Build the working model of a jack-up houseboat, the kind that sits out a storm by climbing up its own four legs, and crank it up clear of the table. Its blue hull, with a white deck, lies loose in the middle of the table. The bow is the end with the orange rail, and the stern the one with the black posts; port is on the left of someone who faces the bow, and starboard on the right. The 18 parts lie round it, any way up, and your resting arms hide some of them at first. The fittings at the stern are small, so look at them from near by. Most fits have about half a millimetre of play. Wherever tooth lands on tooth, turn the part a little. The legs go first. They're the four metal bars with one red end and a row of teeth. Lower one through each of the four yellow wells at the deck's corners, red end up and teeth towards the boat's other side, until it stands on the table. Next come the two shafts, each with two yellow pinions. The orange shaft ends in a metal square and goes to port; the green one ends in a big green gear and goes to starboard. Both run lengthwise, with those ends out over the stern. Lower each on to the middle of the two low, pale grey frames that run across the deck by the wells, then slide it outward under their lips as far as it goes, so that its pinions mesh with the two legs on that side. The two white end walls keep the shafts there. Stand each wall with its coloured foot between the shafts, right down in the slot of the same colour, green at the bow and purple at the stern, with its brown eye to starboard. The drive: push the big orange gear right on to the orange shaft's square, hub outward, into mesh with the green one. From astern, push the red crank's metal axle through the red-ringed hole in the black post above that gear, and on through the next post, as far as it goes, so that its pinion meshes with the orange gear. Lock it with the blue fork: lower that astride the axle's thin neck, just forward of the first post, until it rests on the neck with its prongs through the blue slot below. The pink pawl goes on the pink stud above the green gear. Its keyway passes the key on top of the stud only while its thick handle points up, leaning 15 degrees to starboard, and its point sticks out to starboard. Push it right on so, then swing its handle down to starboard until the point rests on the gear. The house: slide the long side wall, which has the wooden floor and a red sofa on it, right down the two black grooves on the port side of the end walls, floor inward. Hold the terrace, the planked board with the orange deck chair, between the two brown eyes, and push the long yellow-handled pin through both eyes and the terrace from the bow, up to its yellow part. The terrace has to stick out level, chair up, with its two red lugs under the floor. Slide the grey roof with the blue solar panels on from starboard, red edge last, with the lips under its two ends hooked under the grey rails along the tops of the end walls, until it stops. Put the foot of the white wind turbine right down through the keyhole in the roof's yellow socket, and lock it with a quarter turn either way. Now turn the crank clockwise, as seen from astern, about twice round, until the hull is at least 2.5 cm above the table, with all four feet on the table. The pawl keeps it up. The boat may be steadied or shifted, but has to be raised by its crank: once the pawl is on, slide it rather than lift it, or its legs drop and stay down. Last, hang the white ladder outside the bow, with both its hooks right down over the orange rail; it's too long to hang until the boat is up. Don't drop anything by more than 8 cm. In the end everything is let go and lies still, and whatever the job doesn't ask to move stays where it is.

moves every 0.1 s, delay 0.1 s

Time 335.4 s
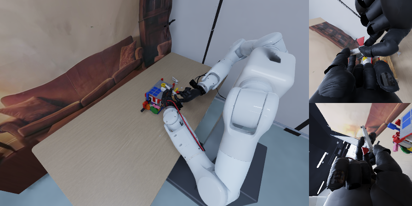C548 R528649405408533523532527591026e639612473 L518644410507437578479575563011e550635276

R520482498
R513490499
R505497500
hold
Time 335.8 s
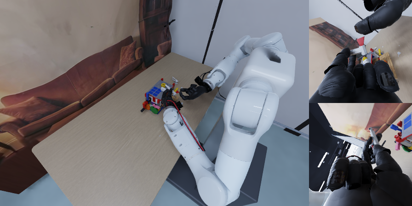C548 R534643404408532523532527591026e646607474 L518644410507437578479575563011e550635276

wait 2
R499490511501499494509 L500501503497499507492
R498478520501497489509 L499502505494499514492
R497476516501498495500 L501499504496500510492
R496487520501497492500 L501499505495499510492
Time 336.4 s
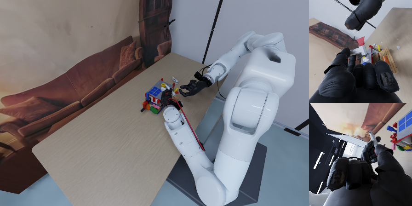C548 R534637410411541521533523592034e650600475 L518644411514443581469575558011e548635276

R497497528501495484500 L500501506493499515492
R493496539502495484500 L500498507493499517492
R493502539502495484500 L500499507493498517492
R494502526502498491500 L502498505497500510492
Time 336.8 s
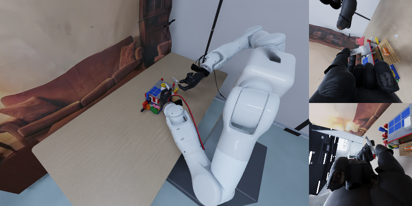C548 R533639421424564514529515594034e652593477 L517646413523458588449572548011e545634277

R495504524501498491500 L502498505497500509492
R497513527500495485500 L500500506494499513492
R494507525502498491500 L502499505496499510492
R494510523501498491500 L501499504496499510492
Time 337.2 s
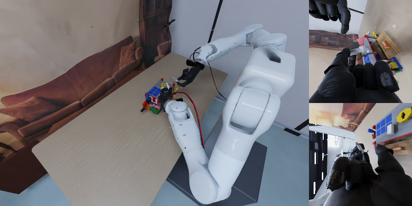C548 R532642430433573512528509596034e650591478 L517646415527466590440567543011e543635278

R496518524500496486500 L500501505494499512492
R494515525501497489500 L501498505496500510492
R495516522501497491500 L502498505496500510492
R496522523500497488500 L500500505495499511492
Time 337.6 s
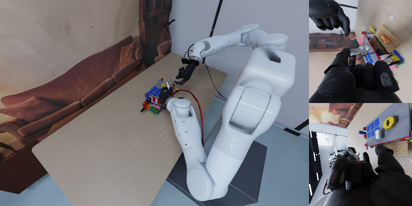C548 R531649440447584509523504597034e642592479 L517646416531479593428559537011e540635280

R496525525500497487500 L501499506496499511492
R495526524501497489500 L501499506496499511492
R496528524501497489500 L502499505496500510492
R497528522500497488500 L501499505496500510492
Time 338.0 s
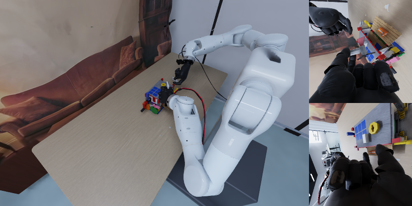C548 R530659448460591508519500598034e634593479 L517647418531490594420550532011e538635282

R497519517501499492500e480508498 L501499504497499507492
R498508508e493506498 L502499506496499510492
L501499507495499516492
L501499508496501517492
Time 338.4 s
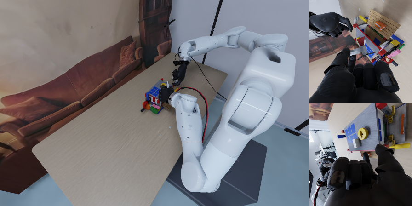C548 R529665454468594508517497598034e627595479 L516647420530503595410535527011e536636286

L502501508496501517492
L500502507496501518492
L501503508497502518492
L500503508497502519492
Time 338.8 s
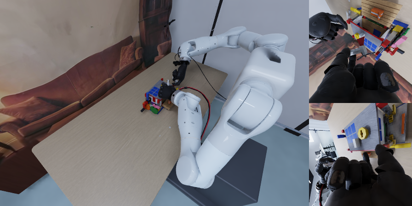C548 R529665453468594508517497598034e627595479 L516647423529516594405512527011e531636290

L501503507496501519492
L501502507497501518492
L501502508497502518492
L500503508496502518492
